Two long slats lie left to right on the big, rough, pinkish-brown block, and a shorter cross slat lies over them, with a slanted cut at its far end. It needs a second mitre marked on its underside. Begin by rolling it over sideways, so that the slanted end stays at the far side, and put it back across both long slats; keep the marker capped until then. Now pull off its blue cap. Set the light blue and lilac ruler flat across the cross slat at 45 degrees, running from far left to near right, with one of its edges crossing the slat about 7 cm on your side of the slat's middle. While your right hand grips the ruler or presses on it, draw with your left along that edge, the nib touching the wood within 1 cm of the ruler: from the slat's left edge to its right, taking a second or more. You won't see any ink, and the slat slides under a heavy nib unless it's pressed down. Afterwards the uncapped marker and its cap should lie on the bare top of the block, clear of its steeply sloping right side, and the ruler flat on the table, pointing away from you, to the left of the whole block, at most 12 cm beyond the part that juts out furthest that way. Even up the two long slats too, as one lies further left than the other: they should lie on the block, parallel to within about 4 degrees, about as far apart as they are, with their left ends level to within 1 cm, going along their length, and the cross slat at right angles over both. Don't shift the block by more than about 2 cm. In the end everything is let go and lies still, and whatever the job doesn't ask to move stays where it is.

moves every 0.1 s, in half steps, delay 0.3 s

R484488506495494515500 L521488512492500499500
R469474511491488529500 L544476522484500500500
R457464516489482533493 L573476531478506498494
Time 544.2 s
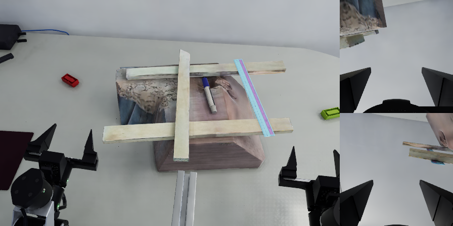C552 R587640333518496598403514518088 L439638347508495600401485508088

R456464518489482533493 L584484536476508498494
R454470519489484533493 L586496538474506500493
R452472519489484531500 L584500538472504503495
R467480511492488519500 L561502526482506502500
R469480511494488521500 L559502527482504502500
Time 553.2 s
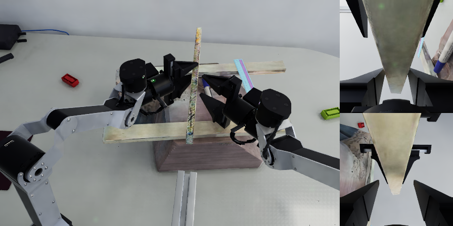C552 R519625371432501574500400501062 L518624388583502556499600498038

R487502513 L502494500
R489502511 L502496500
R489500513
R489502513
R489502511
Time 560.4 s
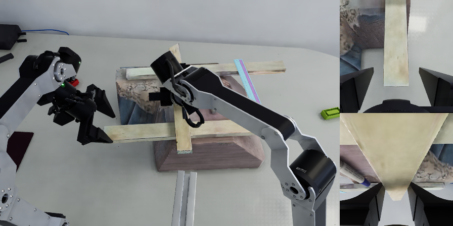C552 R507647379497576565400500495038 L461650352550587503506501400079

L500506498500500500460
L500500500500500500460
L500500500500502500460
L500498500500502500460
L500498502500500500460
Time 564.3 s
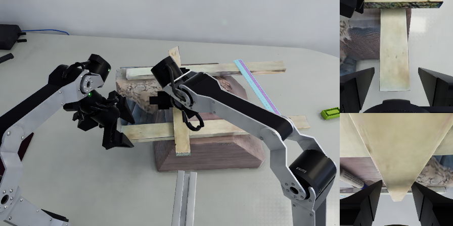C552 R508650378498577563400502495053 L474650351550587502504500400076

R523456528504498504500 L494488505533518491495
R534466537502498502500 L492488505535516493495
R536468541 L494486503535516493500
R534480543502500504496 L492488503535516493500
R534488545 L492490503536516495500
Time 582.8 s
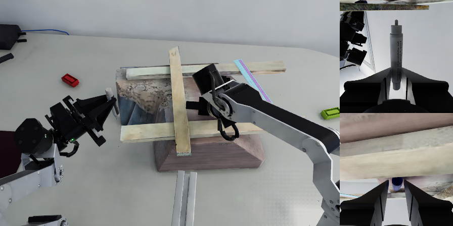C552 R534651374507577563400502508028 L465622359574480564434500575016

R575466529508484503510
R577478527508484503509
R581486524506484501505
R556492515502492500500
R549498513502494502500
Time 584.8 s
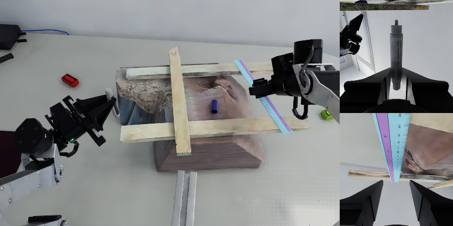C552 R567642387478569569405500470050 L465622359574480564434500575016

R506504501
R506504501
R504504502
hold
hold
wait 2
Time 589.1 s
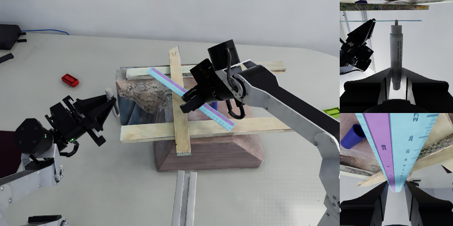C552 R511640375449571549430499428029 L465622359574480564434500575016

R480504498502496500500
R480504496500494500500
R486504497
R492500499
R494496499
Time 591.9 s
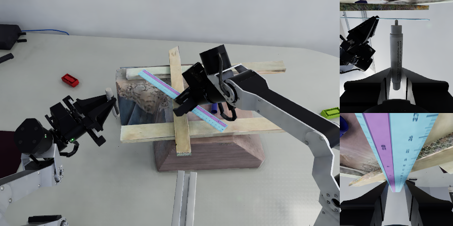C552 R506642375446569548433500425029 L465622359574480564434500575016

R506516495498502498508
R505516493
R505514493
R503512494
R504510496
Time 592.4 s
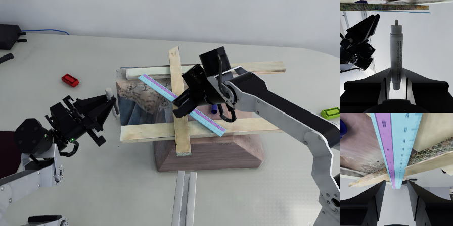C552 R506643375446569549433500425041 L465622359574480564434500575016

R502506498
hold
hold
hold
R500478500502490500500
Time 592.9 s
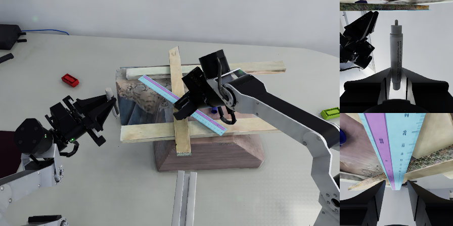C552 R506645374447570548433500426041 L465622359574480564434500575016

R500458500506480499500
R501458506510470499489
R503468514516466500489
R505484514514466501487
R505496512512466499493
R503494514512464499490 L508496501
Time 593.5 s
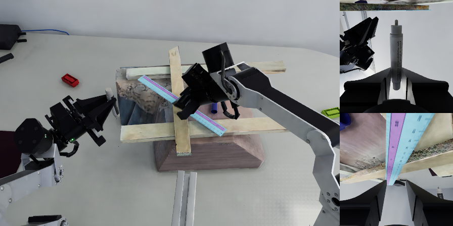C552 R505641373440568541447505415033 L465622359574480564434500575016

R504492516512464499492 L516494502
R506492518512466501489 L541484504
R506494516512468501493 L563472508
R505494514508480499500 L557474503
R503494514508480499500 L560480502504504500490
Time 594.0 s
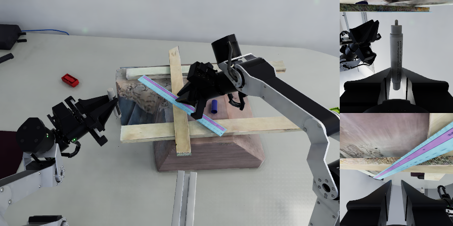C552 R504640373429565526479515403015 L467623360573481565434502575016

R501492512510472499500 L567488510
R503494514508480499500 L563494506
R504494516508478501490 L565500508
R503492512510470501490 L572500513
R506494516508480501500 L561502508
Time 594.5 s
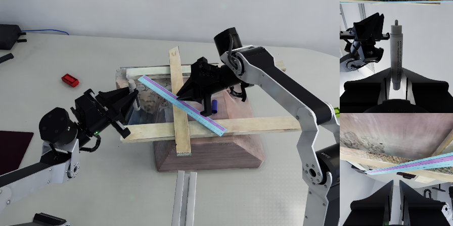C552 R504640374425565513503523403010 L481618362573480565433501575016

R504496516508482499500 L555504509
R503494510510476499500 L549504513
R503494512508478501500 L549506511
R505496514504488502500 L533506507
R503498514506488501500 L525506508
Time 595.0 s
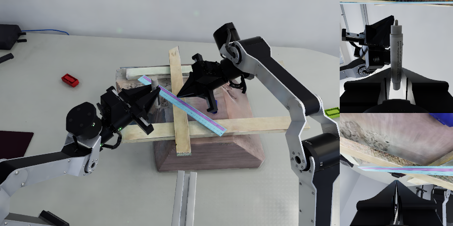C552 R504640374424565501524529408000 L494619365573481565434501575016

R503496510508486501500 L521506510
R503496510506486501500 L521506508
R505496510504488502500 L519506506
R505498512504490500500 L518506504
R503496510504494500500 L514504503
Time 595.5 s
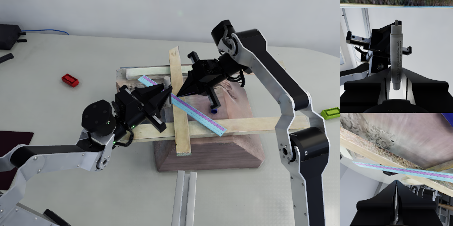C552 R504640375425565493538534414000 L500621368574481565434501575016

R503502510506494501500 L511504505
R503506508506490501500 L509504507
R505508506504492502500 L509506505
R503504508 L506504503
R505498508 L504500500
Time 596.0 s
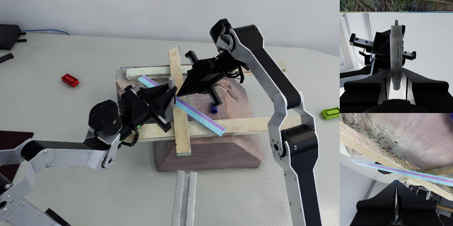C552 R504640375426566488545536418000 L503623369574481565434501576016

R505498506 L504496500
R505498506 L504496500
R505498506 L504496498
R505496506
R504498504
R502498504
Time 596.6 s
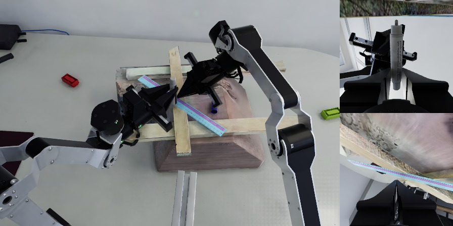C552 R504642375426566486547536420000 L504624370574481565434501575016

hold
hold
hold
hold
hold
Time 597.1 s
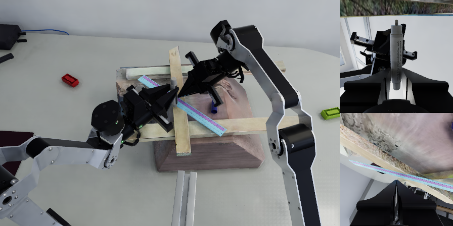C552 R504641376426566487547537420000 L504623370574481565434501576016

R498508500 L498498502
R498514498 L498498502
R498522496 L498498502
R499524492
R499516492 L498500502
R499512492 L498504502
R499514494 L498510500
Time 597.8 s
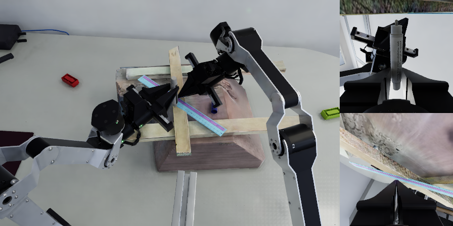C552 R504644377425565488547538420000 L504623370574481564434501575016

R499514494 L498516500
R499512492 L498518502
R499512492 L498518502
R499512492 L498516500
R499512494 L496512500
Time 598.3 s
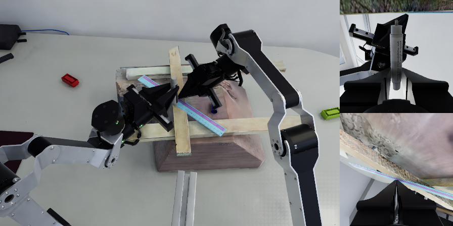C552 R504644376425565488546539421000 L504623370574479564434500575016

R501512494496500496500 L498508500
R501510494 L498506500
R502510496 L498506500
R502510498 L498506500
R502510498 L498506502
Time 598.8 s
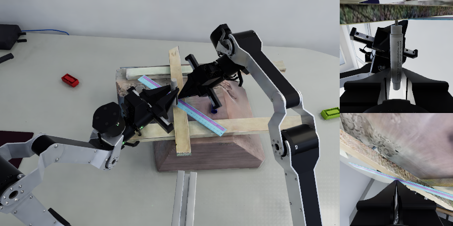C552 R504644376425565488546540421000 L504625370574480564434500575016

R502510498 L498506502
R502508500 L498504502
R502508500
R502508498
R502508500
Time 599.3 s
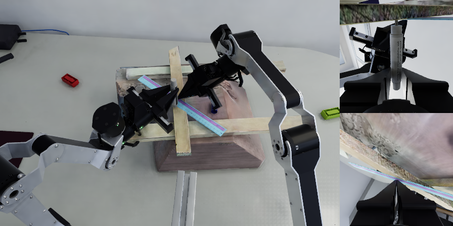C552 R504644376425565489546540421000 L504625370574479564434500575016

R502508500 L500504500
R502508500 L500506500
R502508500 L500508500
R502508500 L500508500
R502508498 L500508500
R502508500 L500508500
R502508500 L500508500
R502508500 L500508500
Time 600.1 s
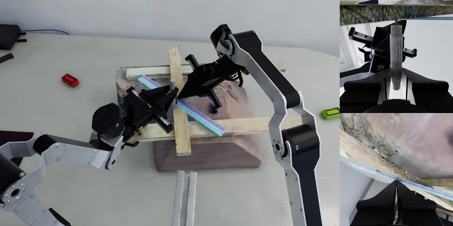C552 R504644376425565489546540421000 L504625370573478564434500575016

R502508500 L500508500
R502508500 L500506500
R502508500 L500506500
R502508500 L500506500
R502508500 L500506500
R502508500 L500506502
R502508500 L504506498
R502508500 L510506497
R502508500 L513504493
R502508500 L517504488
R502508500 L521506486
R502508500 L521506484
R502508500 L522504482498506500490
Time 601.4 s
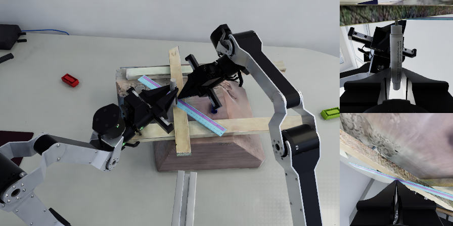C552 R504644376425565488546540421000 L504625370572478565433500574016

R502508500 L524504478498508500490
R502508500 L526506477498506500490
R502508500 L524506478498506502490
R502508500 L526506477498508502490
R502508500 L526506477498506500490
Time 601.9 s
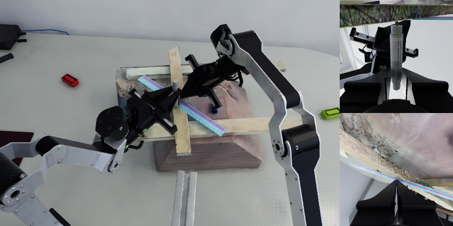C552 R504644376425565488546540421000 L506625369571478567431500573015

R502508500 L526506477498506500490
R502508500 L526506477498508502490
R502508500 L524506478498506502490
R502508500 L524506478498506500490
R502508500 L526506475498508500490
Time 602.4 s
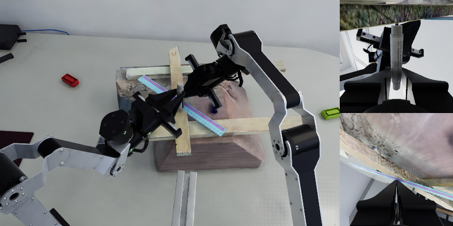C552 R504644376425565488546540421000 L508625367571478567432500573015

R502508500 L524506478498506502490
R502508500 L524500480498506502490
R502508500 L524494478498508500490
R502508500 L522482480498508500490
R502508500 L520470482
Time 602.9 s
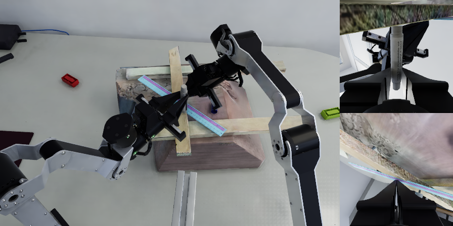C552 R504644376425565488546540421000 L511625365571478567432500573015

R502508500 L518464482
R502508500 L515456485504504496490
R502508500 L509456489505502493490
R502508500 L505460493507502491490
R502508500 L504460496509502491490
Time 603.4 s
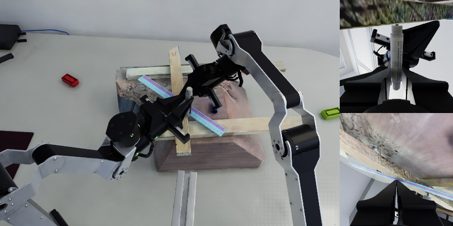C552 R504644376425565488546540421000 L514625362574484566434501575015

R502508500 L504462496509502491490
R502508500 L502462496509500491490
R502508500 L502464496507500491490
R502508500 L504472496505502493490
R502508500 L502482496504500496490
R502508500 L500490498
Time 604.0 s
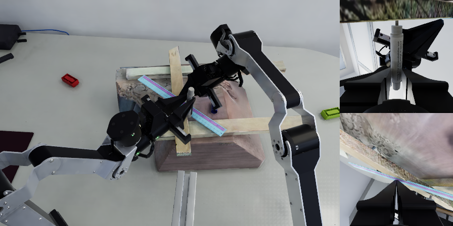C552 R504644376425565488546540421000 L514624361574484565434501575015

R502508500 L500496498
R502508500
R502508500
R512480495498500498514 L494488503492496501490
R523452492498500498507 L488476505484492504490
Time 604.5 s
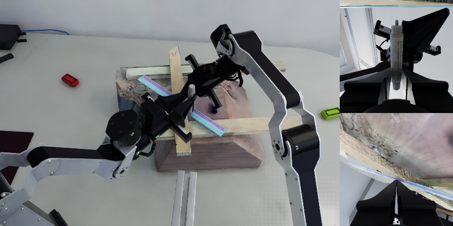C552 R504644376425565488546540421000 L515621361574481564434500576015

R522442496 L488466503484494504490
R538440498507508507504 L489468511482492504490
R555446491507516513507 L490476521476488506490
R547458487505514512500 L494482517484492504490
R537466486501520514505 L498486522484492504490
R529470487500526520505 L501500534475488508490
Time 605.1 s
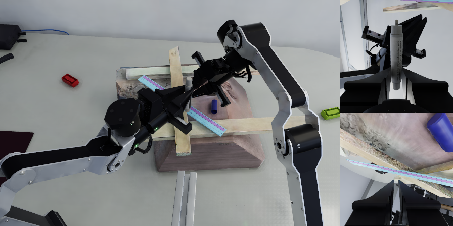C552 R510639373426566487545534418009 L512617363570495571429509570015

R534474481500530522507 L508504539471484509490
R542470482502534522505 L512504541473484509490
R540470480502534522506 L516510541471486511490
R538470480502532522500 L518514538471486509490
R538472480502532522507 L520516536471486509490
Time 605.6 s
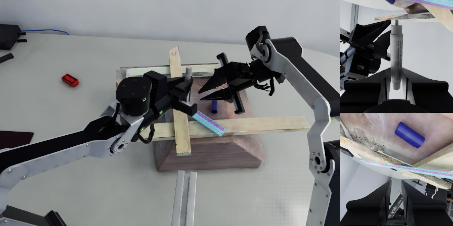C552 R520636371417556503521535409019 L513616370562513577422519560015

R538472480504532522505 L521520534471488511490
R540472478504532522507 L521522534471488511490
R540472478504530522505 L521522534469486509490
R538472478504530520507 L521526532469486509490
R538474478504530520500 L519528530471486511490
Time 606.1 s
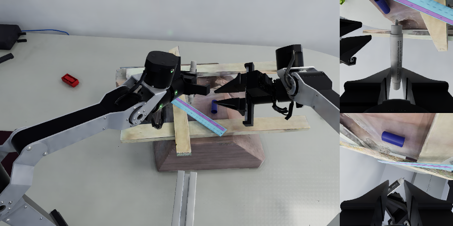C552 R530633368413542527485531406029 L516621379551538577414527543015

R538474476504532520506 L517534529471486511490
R538474476504532520500 L515538527471488509490
R536474476504532518505 L512540523469486509490
R536474478504532518500 L508542519469486511490
R536472476504530518500 L506542518473488511490
